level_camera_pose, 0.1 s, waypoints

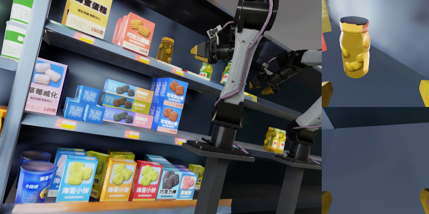R 474 -214 1028, -39 57 72, 89 2 46, 94. L 90 -257 818, -93 17 33, 31 -12 94, 93. Camera 91, 0 -1 100, 97 -23 0
R619446507461557572589502546094 L522436454407517533531488594093

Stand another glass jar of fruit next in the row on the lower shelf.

L514440451404521518519503598094
